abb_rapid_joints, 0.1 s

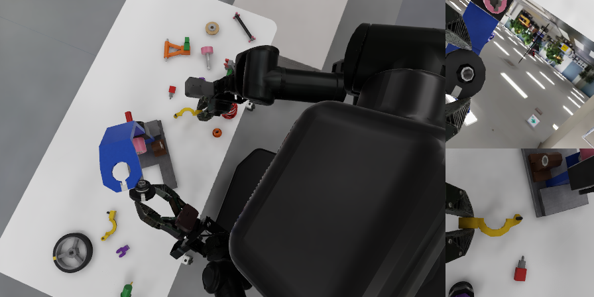R joints 17 -22 7 -120 -6 63 13, 343 -222 50, 46 20 -87, 39 -92 0, 15. L joints 12 27 -45 -89 140 4 -56, 369 85 207, 94 -23 24, -3 65 76, 68. Camera 161 16 958, 7 -16 -98, -93 -38 0
T_ROB_R: MoveAbsJ [16.5,-21.8,7.4,-119.8,-6.1,63.4,13.2], vmax, fine, tool0;
T_ROB_R: g_MoveTo 15.5;
T_ROB_L: MoveAbsJ [11.8,27.5,-44.9,-88.6,140.0,3.8,-55.9], vmax, fine, tool0;
T_ROB_L: g_MoveTo 68.0;

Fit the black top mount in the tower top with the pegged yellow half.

T_ROB_R: MoveAbsJ [16.6,-21.9,7.4,-119.7,-6.5,63.2,12.9], vmax, fine, tool0;
T_ROB_R: g_MoveTo 0.0;
T_ROB_L: MoveAbsJ [8.1,23.7,-45.7,-81.9,142.9,13.4,-60.6], vmax, fine, tool0;
T_ROB_L: g_MoveTo 27.7;
